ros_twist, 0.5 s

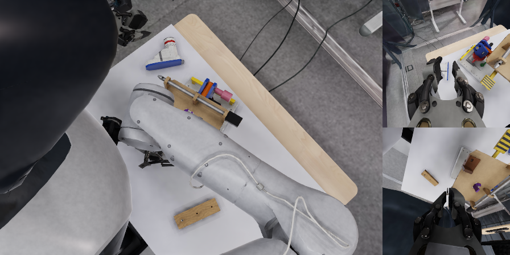R 210 -8 273, 2 0 -100, 80 61 2, 4. L 374 269 250, 80 -37 -47, -42 -91 0, 22. Camera 142 -192 1115, 17 20 -96, 76 -65 0

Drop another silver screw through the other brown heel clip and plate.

right_twist: {linear: {x: 0.025, y: 0.133, z: -0.061}, angular: {x: 0.00, y: -0.04, z: 0.33}}
right_gripper: {position: 0.000}
left_twist: {linear: {x: 0.000, y: 0.000, z: 0.000}, angular: {x: 0.00, y: 0.00, z: 0.00}}
left_gripper: {position: 0.023}
